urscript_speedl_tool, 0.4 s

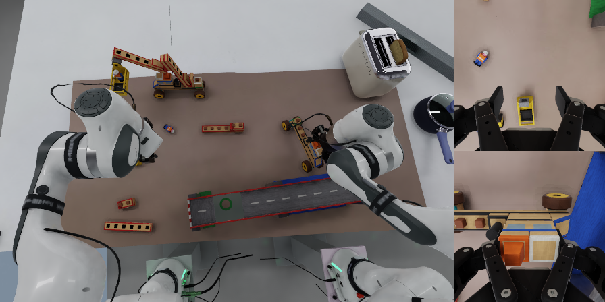R 363 802 196, 0 100 1, 35 1 -94, 64. L -248 707 180, 0 100 0, 12 0 -99, 68. Camera 934, 1 97 23, 100 -1 0

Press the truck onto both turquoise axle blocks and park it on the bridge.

speedl(in_tool([0.000, 0.000, 0.001, 0.00, 0.00, 0.00]), a=5) # right
rq_move(185) # right
speedl(in_tool([0.000, 0.000, 0.000, 0.00, 0.00, 0.00]), a=5) # left
rq_move(56) # left
